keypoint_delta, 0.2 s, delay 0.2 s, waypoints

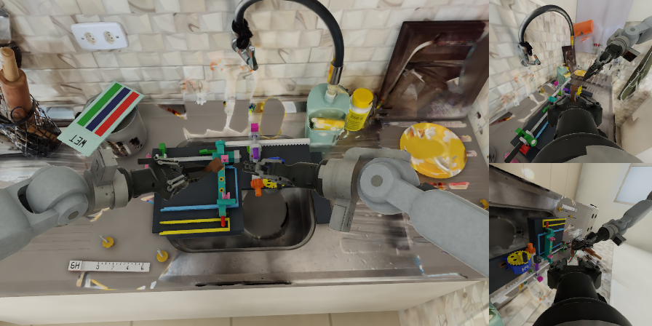R -6 693 368, -84 43 34, -51 -83 -22, 31. L -85 729 382, 80 44 41, 47 -5 -88, 13. Camera 952, 0 88 48, 100 0 0

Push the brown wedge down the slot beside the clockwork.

R470516509499496499503503502 L500500500494500512507499488
